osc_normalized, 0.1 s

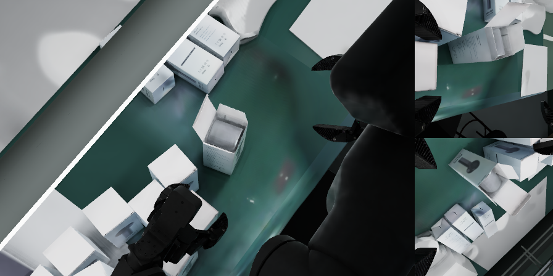R 180 -132 240, 77 23 -59, 58 -64 51, 105. L 223 150 182, -1 -71 -71, -100 1 0, 80. Camera 87 313 1254, 19 -24 -95, -79 -61 0

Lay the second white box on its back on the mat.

[0.000, 0.000, 0.000, 0.000, 0.000, 0.000, -1.00, 0.000, -0.007, -0.009, 0.000, 0.000, 0.000, -0.53]
